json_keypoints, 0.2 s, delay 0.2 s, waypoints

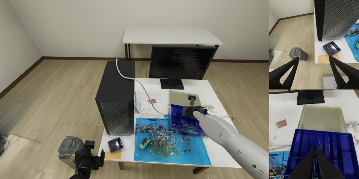R 668 -296 113, 65 -5 -76, -11 -99 -2, 7. L 386 280 144, 80 5 -59, -4 -99 -14, 89. Base. Camera 159 61 820, 71 1 -70, 1 -100 0
{"right": {"points": [589.9, -289.6, 203.7, 669.2, -282.2, 113.0, 666.4, -309.0, 112.3]}, "left": {"points": [290.0, 274.5, 215.1, 384.2, 226.4, 136.4, 388.5, 334.4, 151.3]}, "base": [0.0, 0.0, 0.000]}

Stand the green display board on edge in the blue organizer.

{"right": {"points": [570.9, -277.2, 198.7, 651.3, -244.5, 109.4, 648.7, -311.2, 107.6]}, "left": {"points": [289.9, 273.8, 214.1, 384.3, 225.8, 135.7, 388.6, 333.8, 150.5]}, "base": [0.0, 0.0, 0.001]}
